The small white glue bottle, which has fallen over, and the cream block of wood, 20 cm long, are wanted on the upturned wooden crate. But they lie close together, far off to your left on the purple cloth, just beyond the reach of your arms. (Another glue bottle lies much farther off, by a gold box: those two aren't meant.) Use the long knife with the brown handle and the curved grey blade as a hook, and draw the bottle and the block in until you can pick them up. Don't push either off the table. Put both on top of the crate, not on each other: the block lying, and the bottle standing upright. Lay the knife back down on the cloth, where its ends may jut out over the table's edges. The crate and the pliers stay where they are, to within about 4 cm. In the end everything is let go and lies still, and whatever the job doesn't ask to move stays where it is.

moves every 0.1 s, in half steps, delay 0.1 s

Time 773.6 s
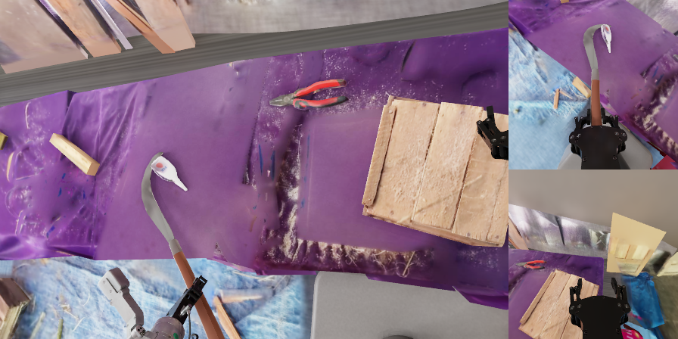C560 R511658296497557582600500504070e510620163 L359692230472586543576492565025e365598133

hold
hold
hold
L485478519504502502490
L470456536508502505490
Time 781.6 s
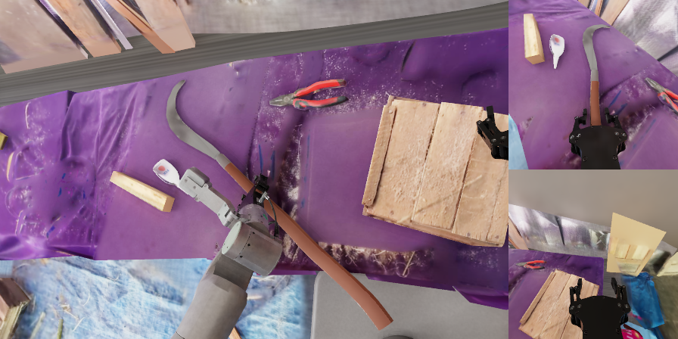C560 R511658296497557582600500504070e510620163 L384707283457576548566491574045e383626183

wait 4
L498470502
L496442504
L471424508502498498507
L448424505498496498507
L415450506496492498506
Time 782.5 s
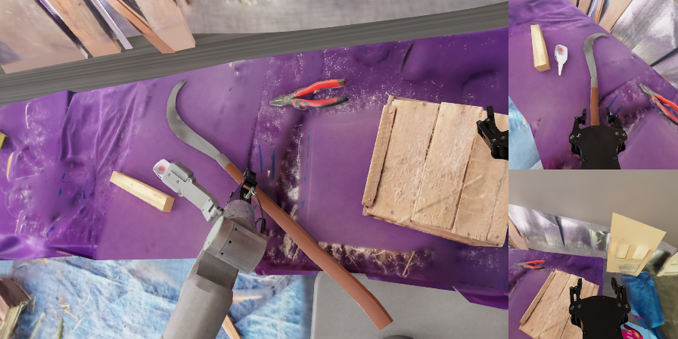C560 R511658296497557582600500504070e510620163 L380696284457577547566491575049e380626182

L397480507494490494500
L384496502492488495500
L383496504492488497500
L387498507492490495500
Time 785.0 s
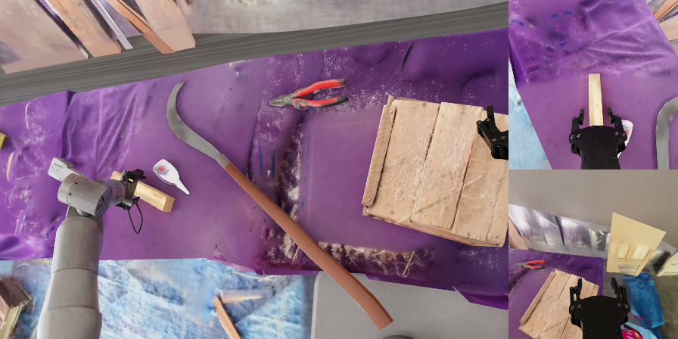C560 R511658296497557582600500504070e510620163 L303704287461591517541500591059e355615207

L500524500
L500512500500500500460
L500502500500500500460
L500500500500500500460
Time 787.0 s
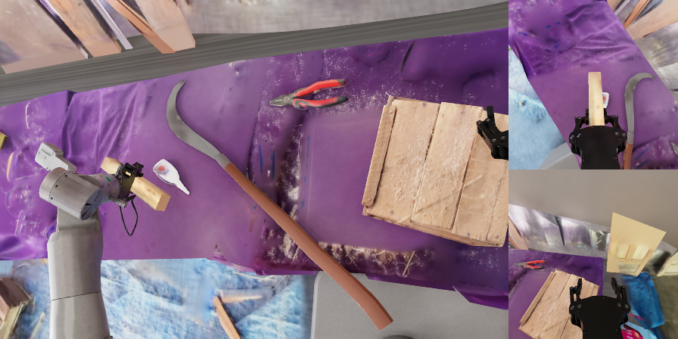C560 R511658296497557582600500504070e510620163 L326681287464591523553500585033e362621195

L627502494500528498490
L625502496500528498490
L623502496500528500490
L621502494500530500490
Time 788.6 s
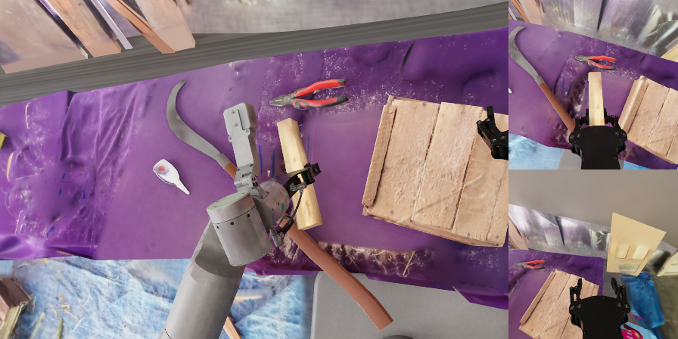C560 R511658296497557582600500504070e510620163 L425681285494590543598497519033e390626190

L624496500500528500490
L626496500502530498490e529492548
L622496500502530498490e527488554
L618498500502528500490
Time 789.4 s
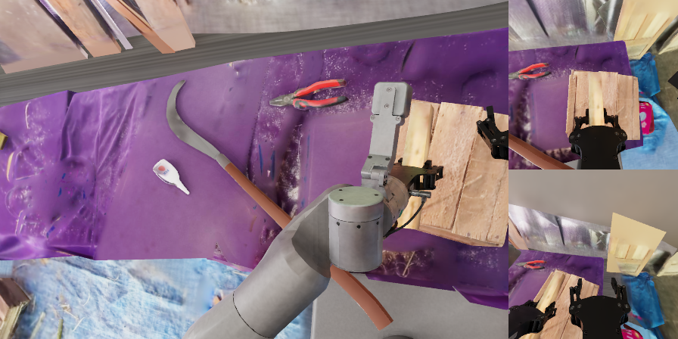C560 R511658296497557582600500504070e510620163 L476682283514590541598495479033e405621208

L541556513506510504490
L510552507
L498526506
L500508504
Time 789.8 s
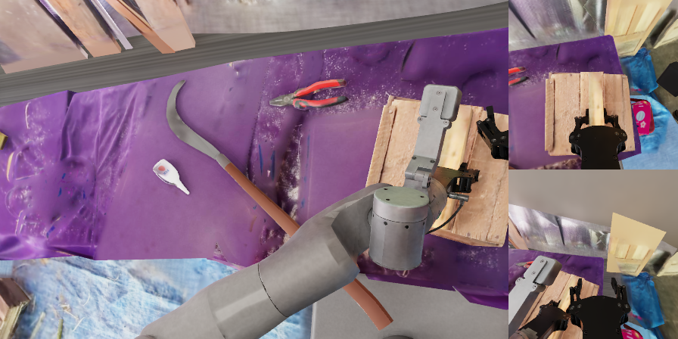C560 R511658296497557582600500504070e510620163 L485690284516590541596496473033e407615219

hold
hold
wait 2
L502500500500500500522
L502500500500500500522
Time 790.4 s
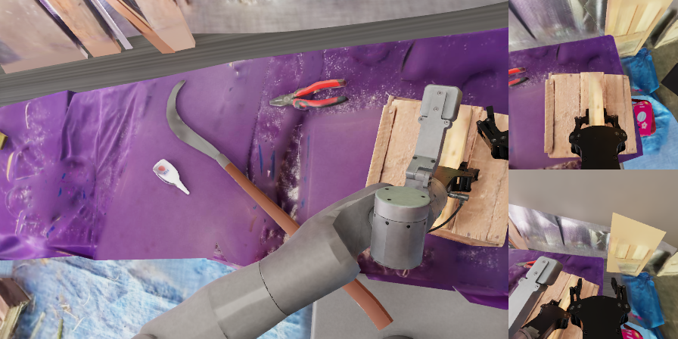C560 R511658296497557582600500504070e510620163 L485691284515590542596496473034e407615220

L500498500500500500519
hold
hold
hold
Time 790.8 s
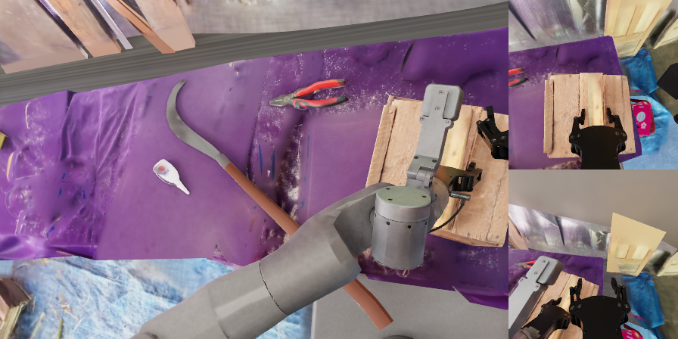C560 R511658296497557582600500504070e510620163 L485691284516589542596496473053e407615220

hold
L496472500
L494440500
L470428504504494500500
L438432504506486500500
L408466504508480501500e429522481
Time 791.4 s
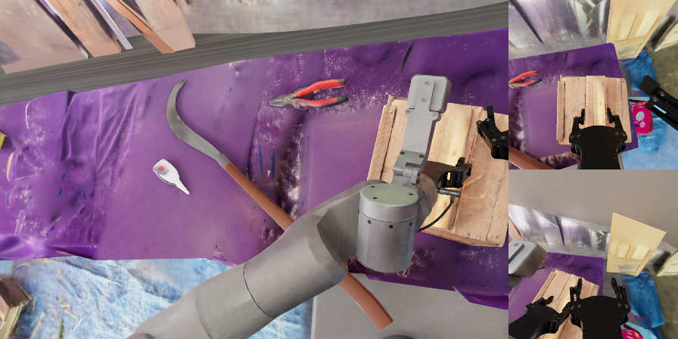C560 R511658296497557582600500504070e510620163 L480679285513589544597498476053e402616219

L393492505508476503500e423522477
L381506504510476505507
L386504502510476503507
L382506502510474505507
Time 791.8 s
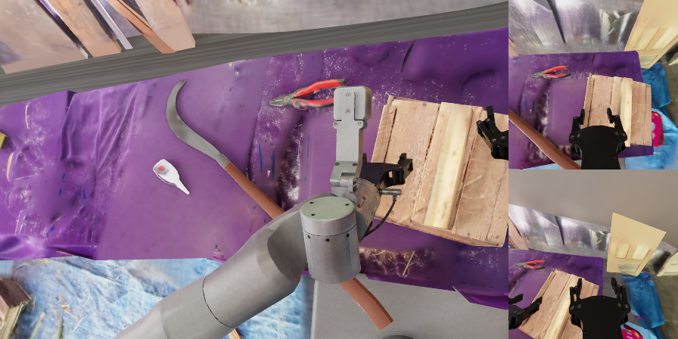C560 R511658296497557582600500504070e510620163 L458676287503586551600501493057e388621214

L383506504510474505500
L383506504508476505500e454512443
L381504504508476505500e460512437
L386510498508474503505
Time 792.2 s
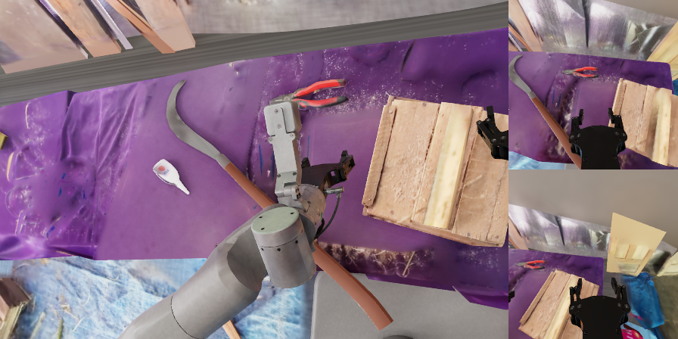C560 R511658296497557582600500504070e510620163 L434676289490582557599504511062e376623206

L384510502510474503505
L383510504508476503505
L381510504508476505500e473502446
L381512504510476505500e484502441
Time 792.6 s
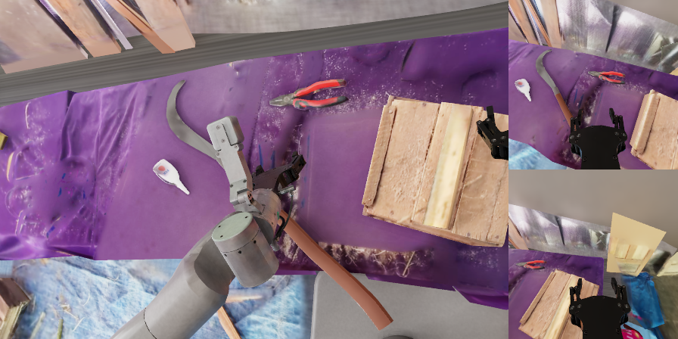C560 R511658296497557582600500504070e510620163 L410678290478577560596505529067e367622197

L386522494506476502500
L384522500508478505500
L381520504508478505500
L382522502508478505500e490498467
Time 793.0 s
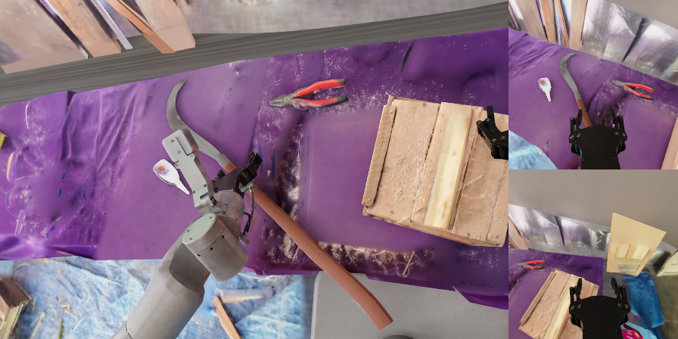C560 R511658296497557582600500504070e510620163 L387681291467573560590504544068e362622189

L382524502508478505500e498500468
L386530496506478502500
L384526500506478504500
L382524502506478504500
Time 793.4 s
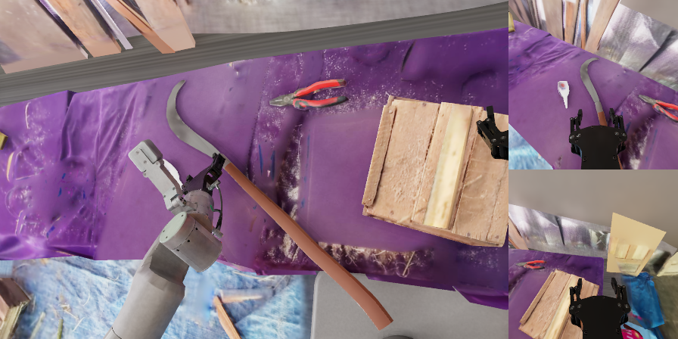C560 R511658296497557582600500504070e510620163 L364685293456568558582503558068e359621185

L383524504508480505500
L381522504508480505500
L382522502506478504500e501500510
L399516505506480502500e507502513
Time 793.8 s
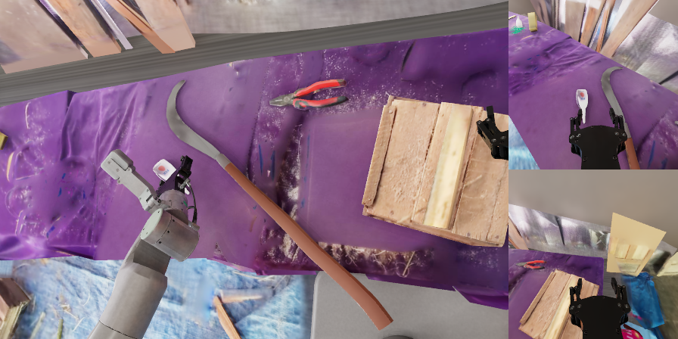C560 R511658296497557582600500504070e510620163 L340690293446564555572502569068e357619186

L420516505506484502500
L458508503504492502500
L486502501
L500498504
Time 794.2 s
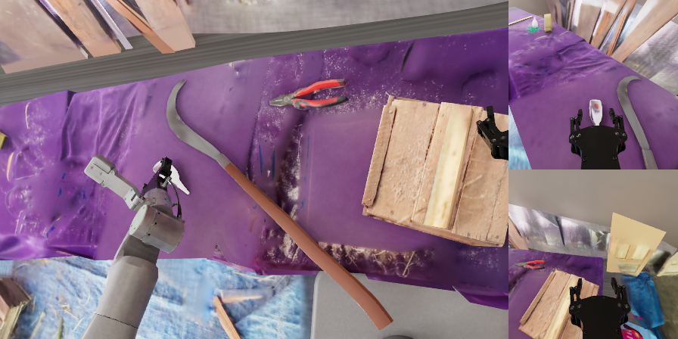C560 R511658296497557582600500504070e510620163 L327693294440562551566501575068e357620188

L500498504
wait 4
L491520507
L483540515
L483548513
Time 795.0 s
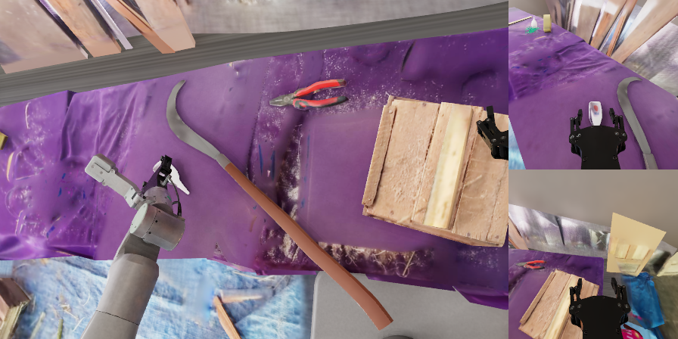C560 R511658296497557582600500504070e510620163 L325695295440561552566500575068e358620190

L487544511
L493538508500498500493
L496532506500498500493
L500526504498500498492
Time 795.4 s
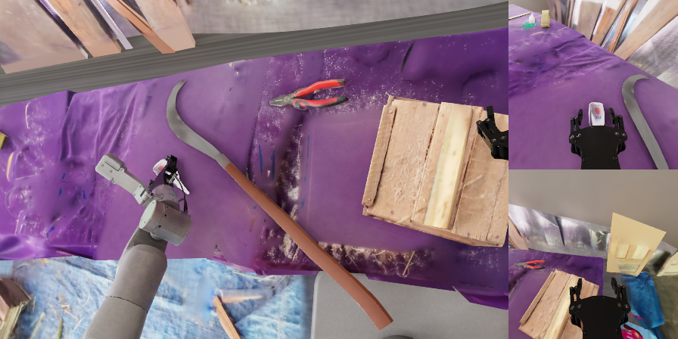C560 R511658296497557582600500504070e510620163 L323704297440561552565500576064e361621196

L498522502498500500495
L500512502500500500460
L502506500500500500460
L502500500500500500460
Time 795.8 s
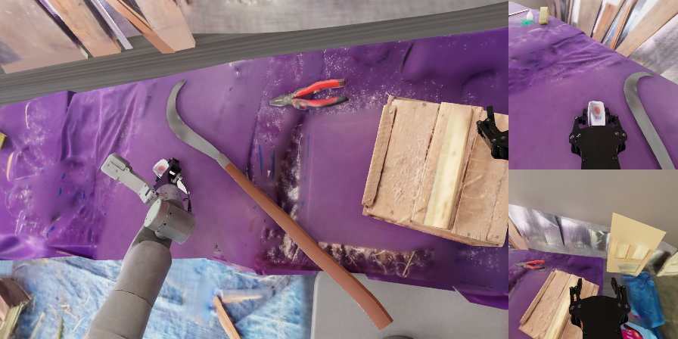C560 R511658296497557582600500504070e510620163 L322707298440561551565500576042e363621199

L502502500500500500462
L502502500500500500462
L502500500500500500462
hold
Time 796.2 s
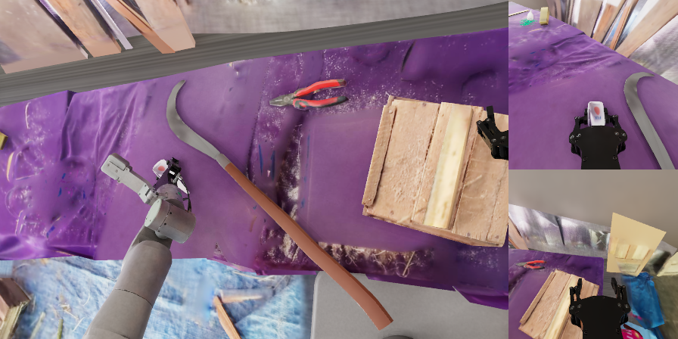C560 R511658296497557582600500504070e510620163 L322707298440561551565500576038e362621198

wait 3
L506472498
L514442499
L518410499
L522394497500502498490
L546400499503500488490
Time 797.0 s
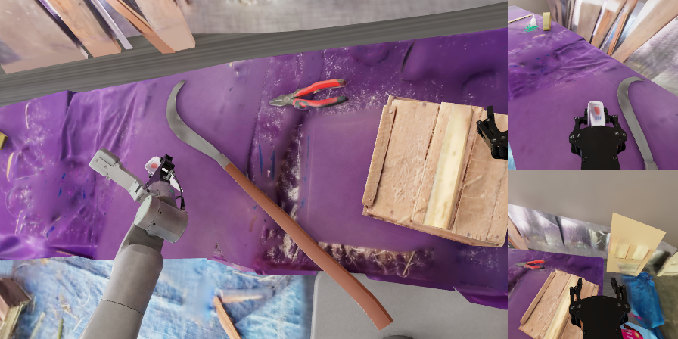C560 R511658296497557582600500504070e510620163 L326694297440562551565501576038e359620193

L566412500505496482490
L590444500506494472490
L604470501506494466490
L606488499504494464490e561522488
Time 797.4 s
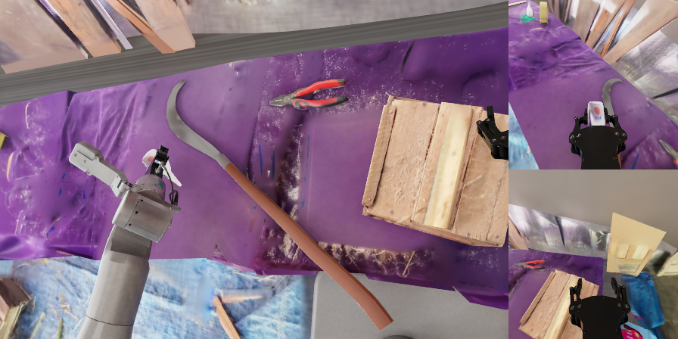C560 R511658296497557582600500504070e510620163 L341679297449569551562489578038e360621187

L606496499504494462490e569522489
L608500497505490460490
L606498497504490462490
L606498499504492462490
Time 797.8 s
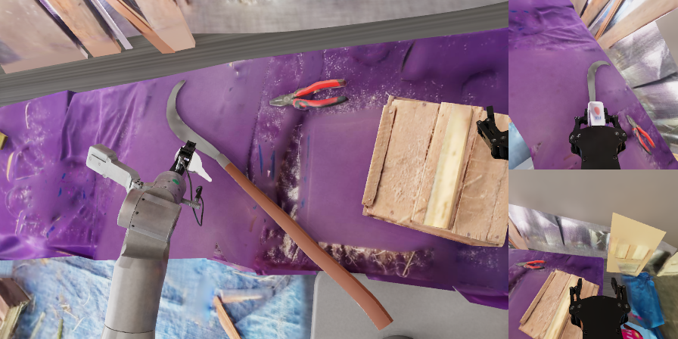C560 R511658296497557582600500504070e510620163 L364679297466580550552471580038e372625186

L606496499502492464490
L606496497498490464490
L608494499497490462490
L606494499494490464490
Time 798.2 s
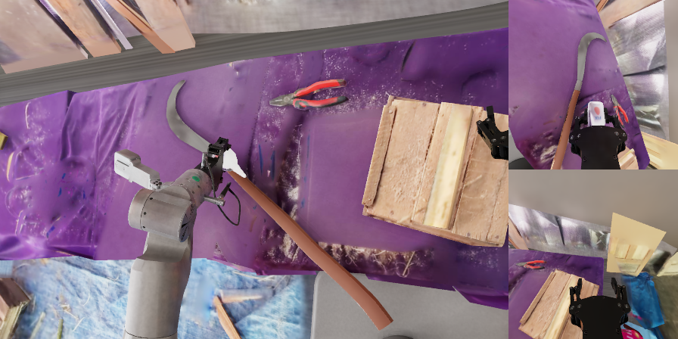C560 R511658296497557582600500504070e510620163 L386679295486586549538459583038e383626186

L604494499492490465490e521500521
L604496497490490465490e510500527
L598496496488492469490
L601496493484492467490
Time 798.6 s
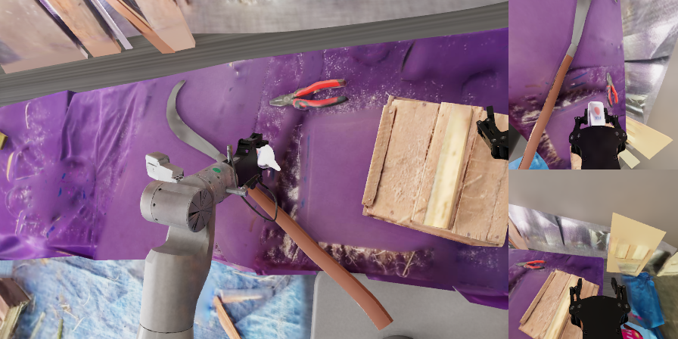C560 R511658296497557582600500504070e510620163 L408678294505591542520458588038e389626189

L603496493484492467490e520496529
L595496494482490469490e508496533
L589498494480494471490
L591496494480494469490
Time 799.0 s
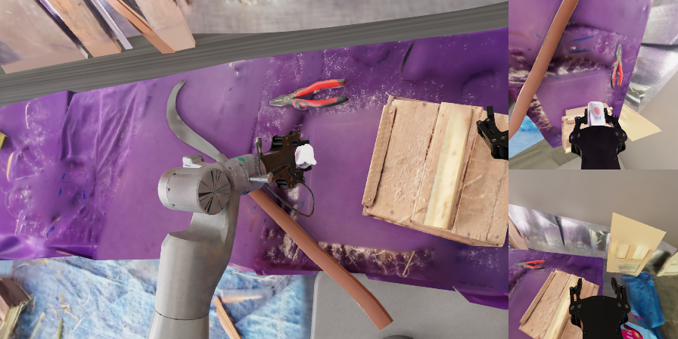C560 R511658296497557582600500504070e510620163 L429678292525592531505467594038e395625195

L591496492480492471490
L591496492478492470490e510492533
L593496492478494468490e502492536
L581500493480494475490
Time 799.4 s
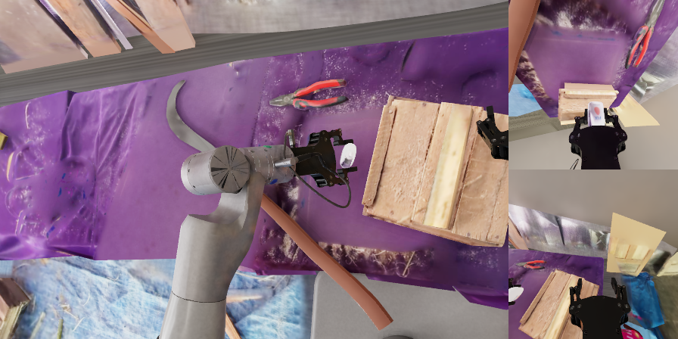C560 R511658296497557582600500504070e510620163 L449677289545587518494483598038e401624200

L589500492478492472490
L585518494482494475490
L567542494487496483490
L539550493493498491490
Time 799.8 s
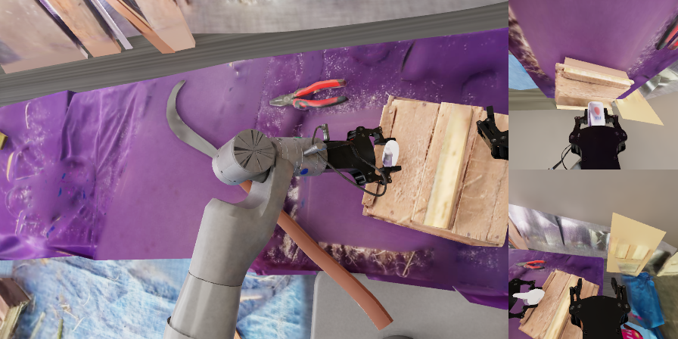C560 R511658296497557582600500504070e510620163 L467679288560579509488498599038e404622206

L514546497
L504532500e475500518
L500518500e469500518
L490512501
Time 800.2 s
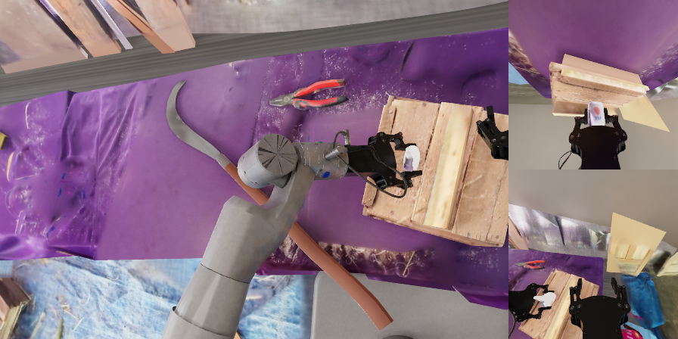C560 R511658296497557582600500504070e510620163 L471687287563577508487501599038e402621209

L496504502
hold
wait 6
L498500502500500500526
L500500500500500500526
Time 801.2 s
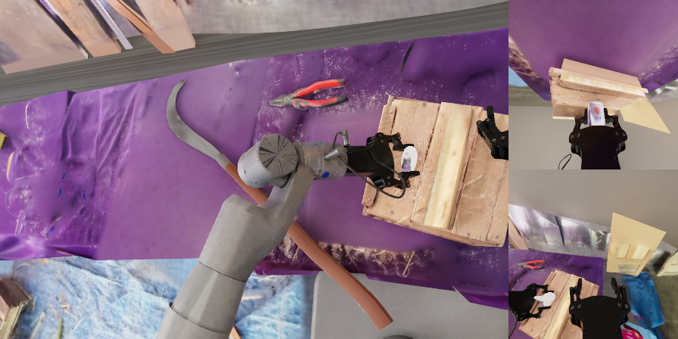C560 R511658296497557582600500504070e510620163 L470688287562578508488500599039e400621210

L500500500500500500523
L500500500500500500506
hold
hold
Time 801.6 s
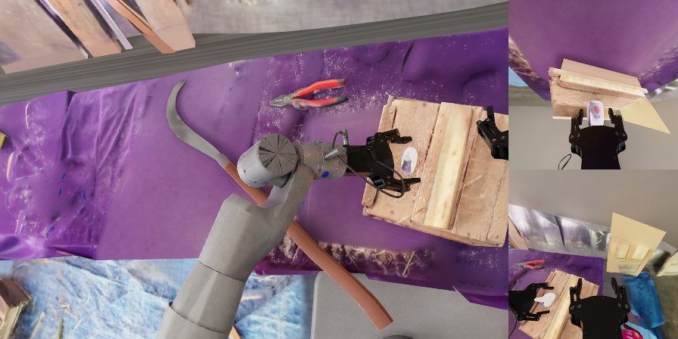C560 R511658296497557582600500504070e510620163 L470688287562578508487500599063e400621209

hold
L478482497
L456466495500496500500
L432450494500492500505
L421442489500492500505e434516468
L426446491502492500505e433510476
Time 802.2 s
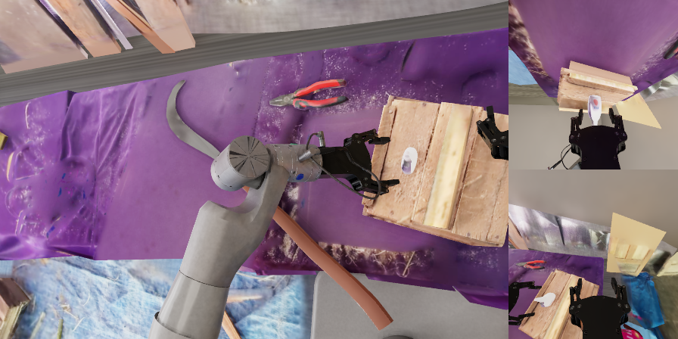C560 R511658296497557582600500504070e510620163 L461679286562578509484501599066e394623206

L437458490502494502500
L468478492
L488494499
hold
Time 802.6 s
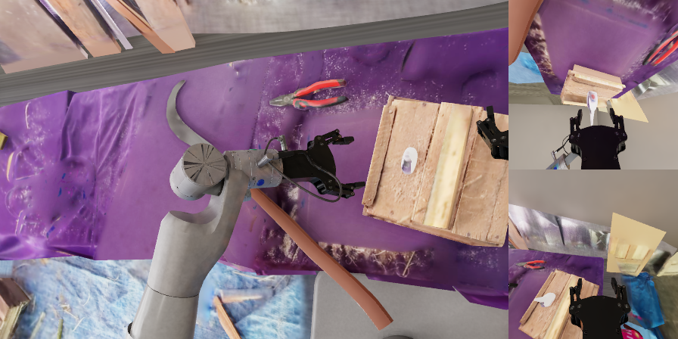C560 R511658296497557582600500504070e510620163 L451672285561578512481500598069e386624202

hold
hold
hold
hold
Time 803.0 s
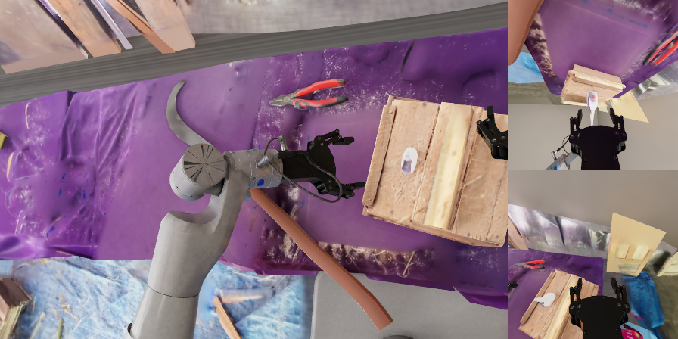C560 R511658296497557582600500504070e510620163 L451672285561578512481500598069e386625202

hold
hold
hold
hold
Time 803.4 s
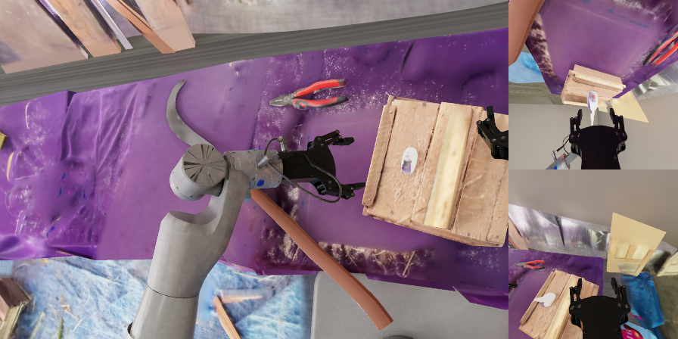C560 R511658296497557582600500504070e510620163 L451672285561578512481500598069e386625202

hold
hold
hold
hold
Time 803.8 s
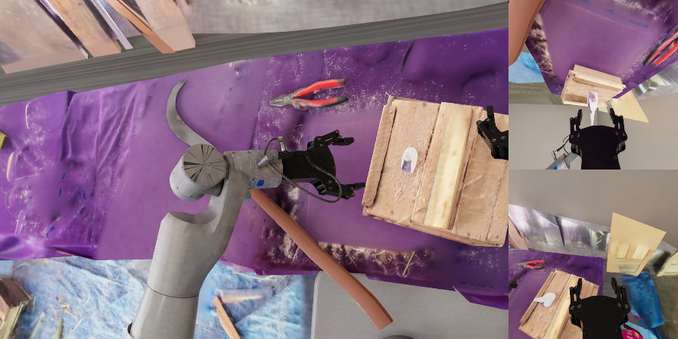C560 R511658296497557582600500504070e510620163 L451672285561578512481500598069e386625202

done
